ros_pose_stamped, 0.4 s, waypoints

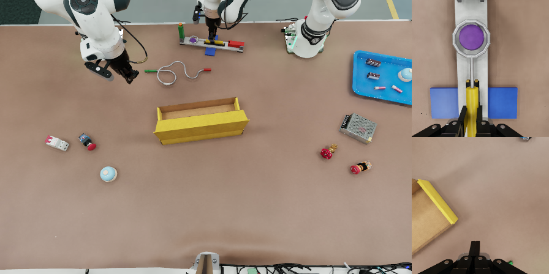R 340 -281 243, 0 1 -100, -47 -88 -1, 1. L -33 48 36, 1 -1 -100, -99 17 -1, 16. Camera 875 20 1044, -35 -1 -94, 0 100 -1
right_pose: {position: {x: 0.3401, y: -0.2814, z: 0.2432}, orientation: {x: -0.970, y: 0.244, z: 0.000, w: 0.003}}
right_gripper: {position: 0.0008}
left_pose: {position: {x: -0.0333, y: 0.0479, z: 0.0361}, orientation: {x: -0.644, y: 0.765, z: -0.005, w: 0.002}}
left_gripper: {position: 0.0158}

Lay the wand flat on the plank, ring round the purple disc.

right_pose: {position: {x: 0.3402, y: -0.2812, z: 0.2432}, orientation: {x: -0.970, y: 0.244, z: 0.000, w: 0.003}}
right_gripper: {position: 0.0000}
left_pose: {position: {x: -0.0355, y: 0.0402, z: 0.0267}, orientation: {x: -0.644, y: 0.765, z: 0.000, w: 0.000}}
left_gripper: {position: 0.0000}
